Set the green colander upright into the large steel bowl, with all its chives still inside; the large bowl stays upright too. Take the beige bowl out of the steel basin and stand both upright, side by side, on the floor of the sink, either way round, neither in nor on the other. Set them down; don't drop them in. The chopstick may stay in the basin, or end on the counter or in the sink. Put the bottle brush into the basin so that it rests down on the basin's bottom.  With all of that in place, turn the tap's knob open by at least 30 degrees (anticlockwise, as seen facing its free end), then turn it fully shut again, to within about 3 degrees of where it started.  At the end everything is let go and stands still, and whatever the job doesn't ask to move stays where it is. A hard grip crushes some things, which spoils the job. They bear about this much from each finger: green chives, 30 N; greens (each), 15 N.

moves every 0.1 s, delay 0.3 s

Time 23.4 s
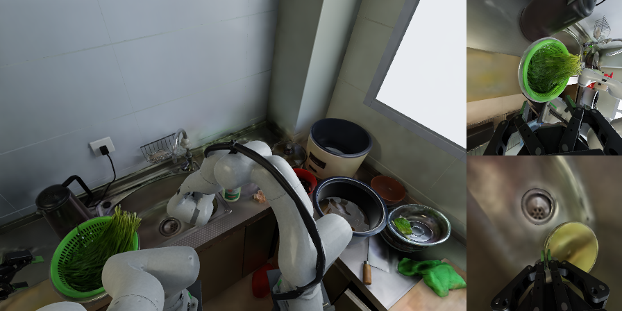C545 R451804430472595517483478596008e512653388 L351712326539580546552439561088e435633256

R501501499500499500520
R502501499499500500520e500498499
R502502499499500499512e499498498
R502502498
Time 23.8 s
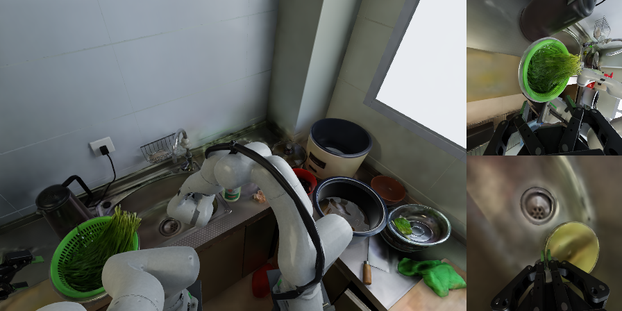C545 R451804430472594518482477596016e512654389 L351712326539580546552439561088e435633256

hold
hold
hold
hold
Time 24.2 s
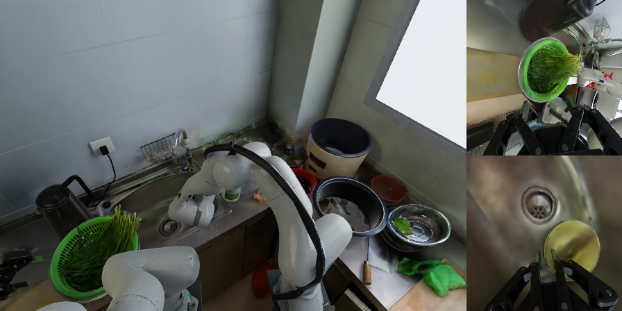C545 R451804430473595517482478596029e512654388 L351712326539580546552439561088e435633256

hold
hold
hold
hold
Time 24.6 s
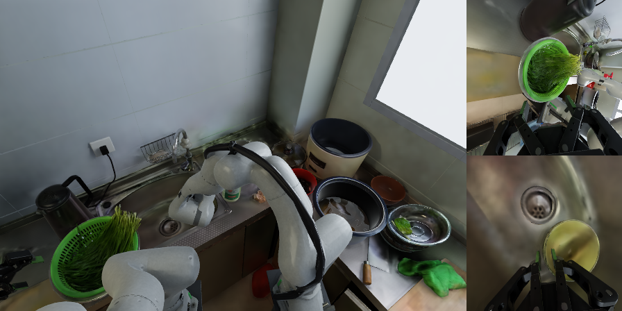C545 R451804430472595517482478596029e512654388 L351712326539580546552439561088e435633256

hold
hold
R503488497
R507477495
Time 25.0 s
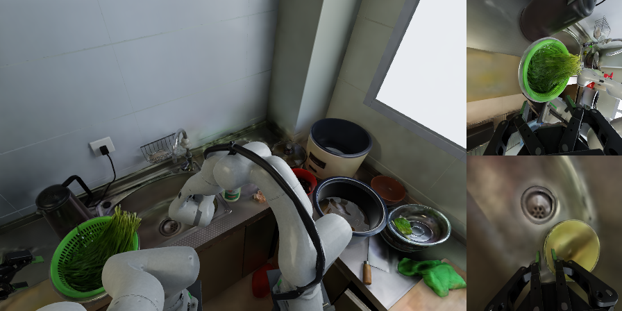C545 R452805430473595517482478596029e512652387 L351712326539580546552439561088e435633256

R504462489494503501505
R499457485488506501505
R504448483486510500506
R515446480487513498500
R530449480491513497500
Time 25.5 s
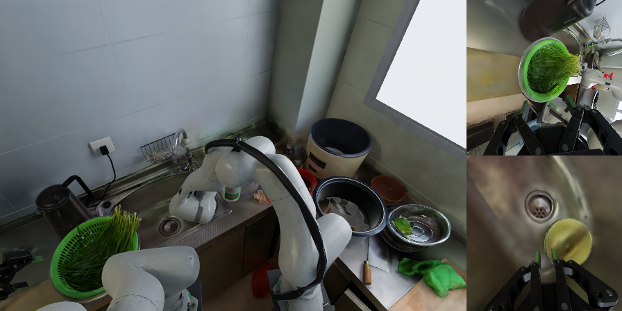C545 R453792427472595510487486598034e515640380 L351712326539580546552439561088e435633256

R533448484494512497500
R533446482495512497500
R532446480494512497500
R533446483494512498500
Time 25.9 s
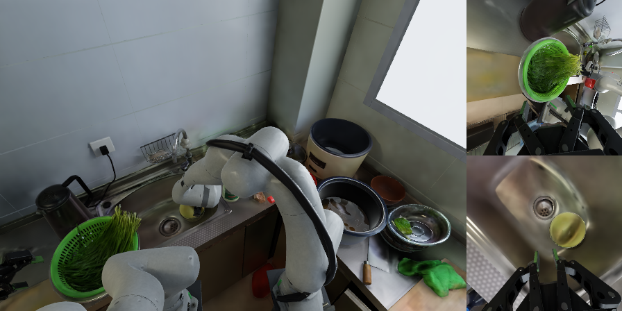C545 R462769420475597502506500600035e524621361 L351712326539580546552439561088e435633256

R534447484495512498500
R533446483495512497500
R532446483495512497500
R538449491494516498500
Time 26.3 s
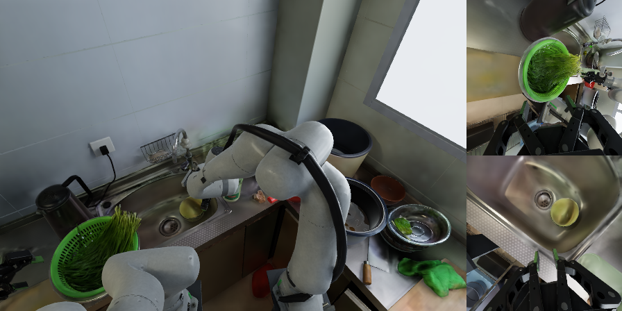C545 R475746413478597497525508596035e547608349 L351712326539580546552439561088e435633256

R543452497494520498500
R549466509494525499500
R551477519494530499500
R552493531494532500505
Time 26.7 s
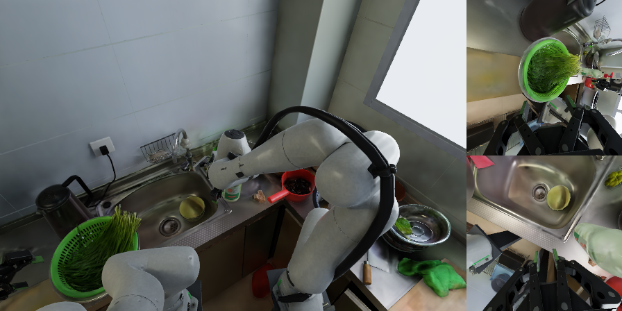C545 R488727408479598494545515588035e572604339 L351712326539580546552439561088e435633256

R548499535494531501505
R546502537495531501500
R547502538494531501500
R543503539495532501500
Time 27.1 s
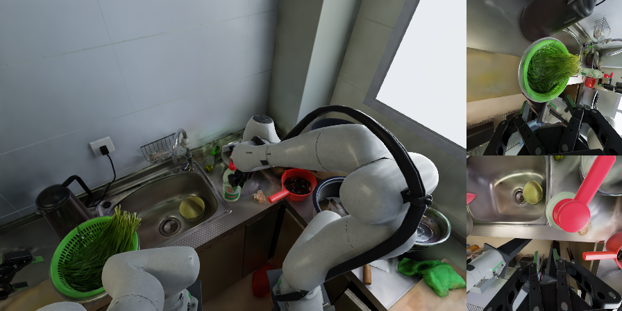C545 R513719419476597494582523552041e582605330 L351712326539580546552439561088e435633256

R540505540496532502500
R530510543498532503500
R522513545499532504500
R512517549501531504500
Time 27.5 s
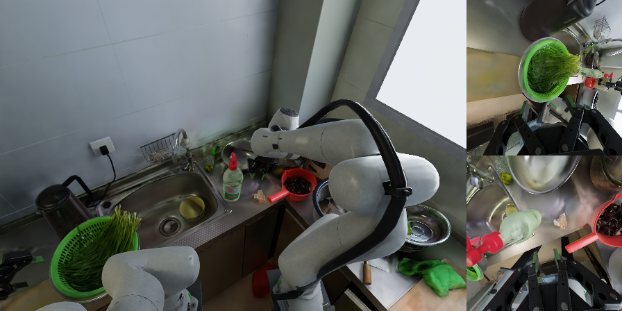C545 R532721435473596499596527504041e578604333 L351712326539580546552439561088e435633256

R505520551503531504500
R498522551505531505500
R495524550505531505500
R495518540504524504500
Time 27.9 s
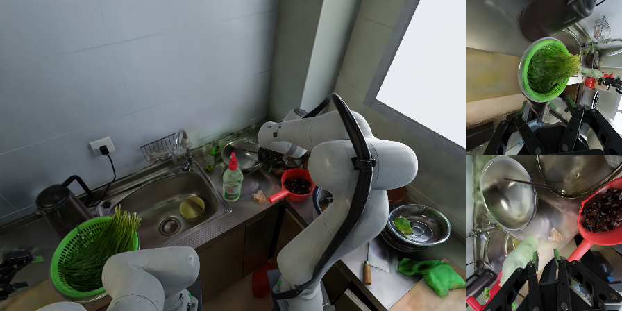C545 R539728454470594514585533459041e569604346 L351712326539580546552439561088e435633256

R496513530503516503500
R499503515502508502500
R500500505
R499499501
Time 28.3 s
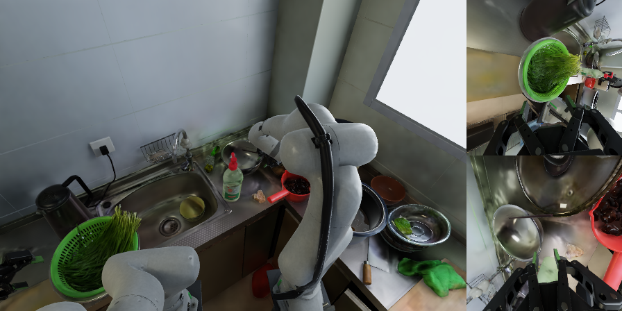C545 R537736470472592529562540433041e558607358 L351712326539580546552439561088e435633256

hold
hold
hold
R498508503
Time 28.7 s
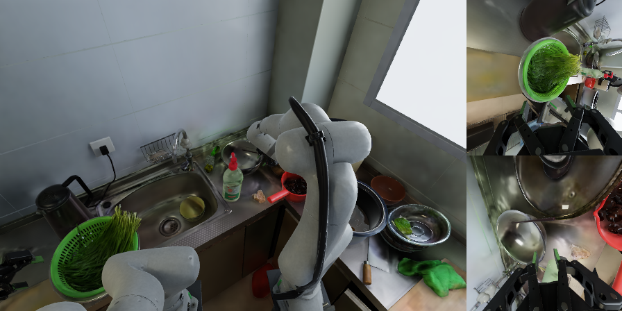C545 R537736471472591530561541432041e556608361 L351712326539580546552439561088e435633256

R495516506
R492528512
R489534515
R490531514
R492525512
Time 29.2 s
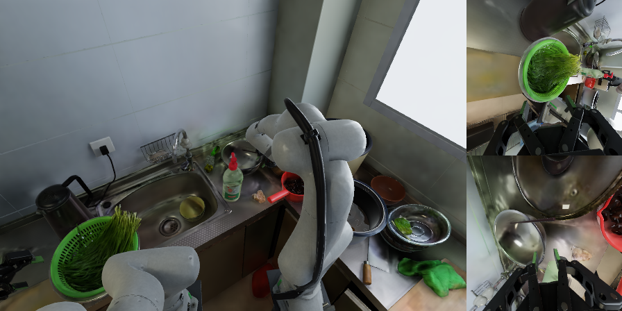C545 R536742472473591530561540432041e552610365 L351712326539580546552439561088e435633256

R494515509
R496513507
R498507504
R499502503
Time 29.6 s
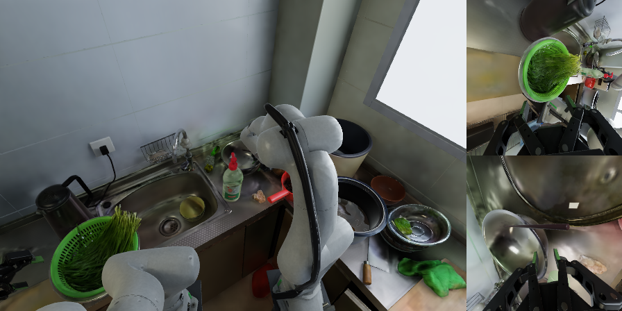C545 R532753476472591530561541432041e546616374 L351712326539580546552439561088e435633256

R500500501501499500460
R500500501500499500460
R500500501500500500461
R500500501500500500471
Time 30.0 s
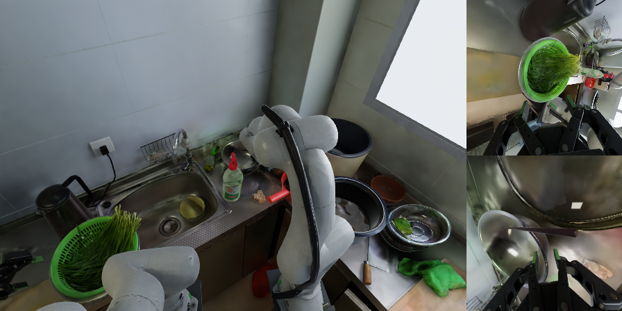C545 R532754477473591530561541432039e544617376 L351712326539580546552439561088e435633256

R500500501500500500480
R500501500500500500488
R500491500500500500488
R500481500501500500488
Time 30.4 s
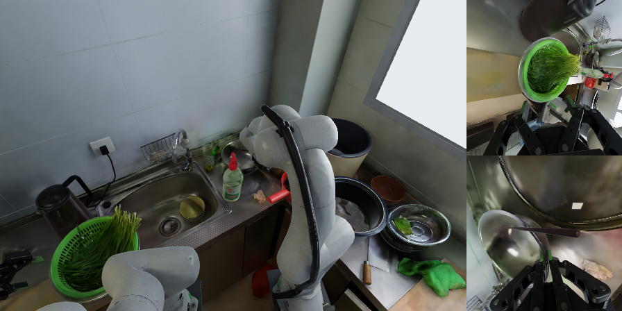C545 R532754477472591530562541433011e545617376 L351712326539580546552439561088e435633256

R499466500
R499460498
R500466498500500501490
R500474498
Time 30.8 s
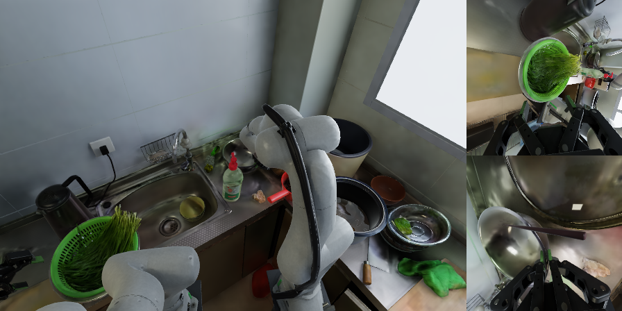C545 R532748478473591531562542433011e547615373 L351712326539580546552439561088e435633256

R500487499
R499495500
R499499500
hold
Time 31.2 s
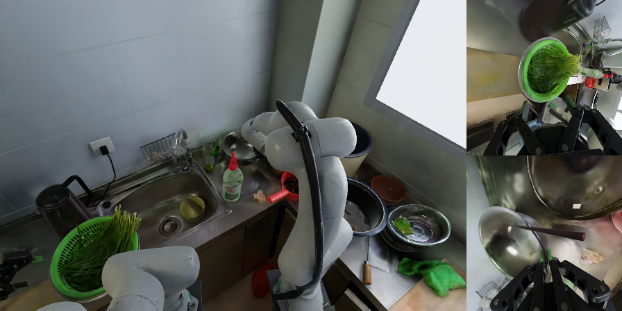C545 R532737477472591531561542433011e551611366 L351712326539580546552439561088e435633256

R499498501
R499498501
R500498501
hold
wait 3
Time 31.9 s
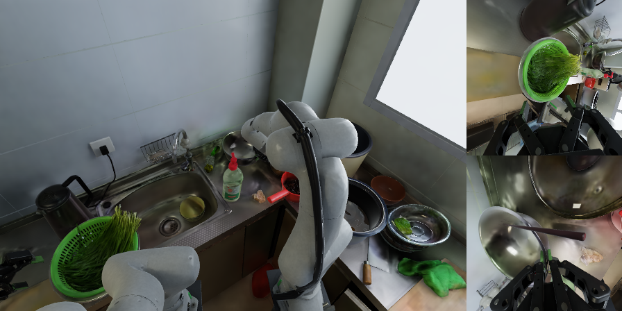C545 R532737477472591531561542433011e551610365 L351712326539580546552439561088e435633256

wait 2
R497489498
R493478496
R487456492500498501490
R485444489
R484435487500498500490
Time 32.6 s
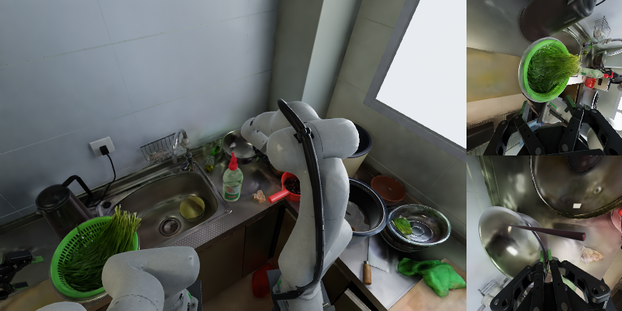C545 R531734477472591531561542433011e553609363 L351712326539580546552439561088e435633256

R483435487
R482437487500499499490
R481436489500498499490
R479440479500497500490
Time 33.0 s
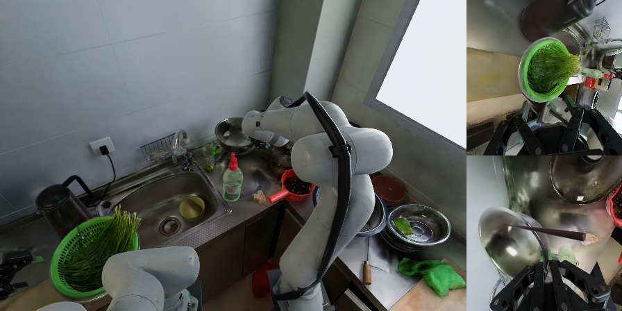C545 R523707472469590531563544435011e566604347 L351712326539580546552439561088e435633256

R476445470500497500490
R473461456500497500490
R472472448500497499490
R470486442500496499490
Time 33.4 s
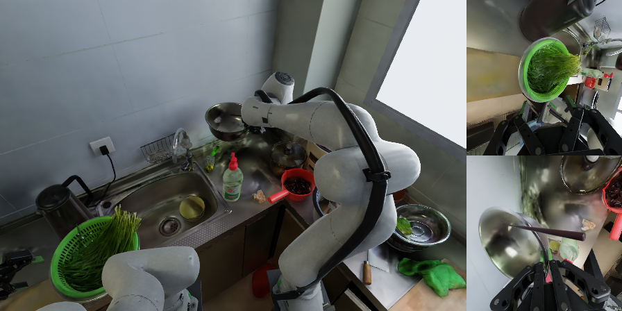C545 R513681463467590530565544438011e575604333 L351712326539580546552439561088e435633256

R470491440501496499490
R468503442501497500490
R466510443501498500490
R462520448500498500490
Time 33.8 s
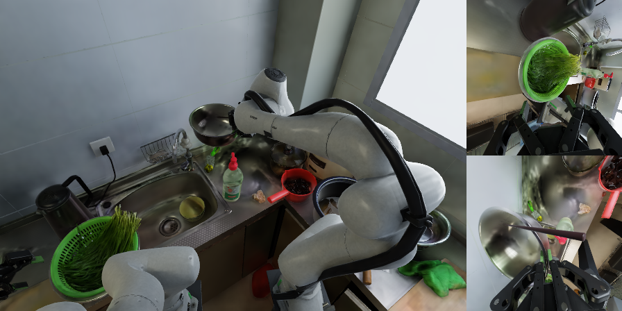C545 R502672443466590528569544442011e581606320 L351712326539580546552439561088e435633256

R461526451500497500490e506504492
R461531454e503502498
R461532454501498501490
R462532454501498500490
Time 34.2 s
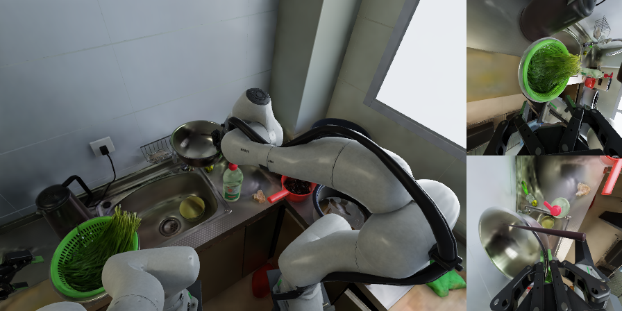C545 R485680416466590526572543446011e586610310 L351712326539580546552439561088e435633256

R461532455501498501490
R461540464500498501490
R461548472500497501490
R470559497
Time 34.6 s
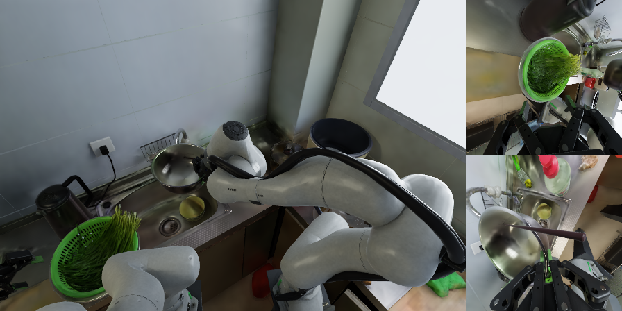C545 R470693395465590525574543448011e583609312 L351712326539580546552439561088e435633256

R476561515501498501490
R486562533501498500490
R489559536501497500490
R489557538500497500490
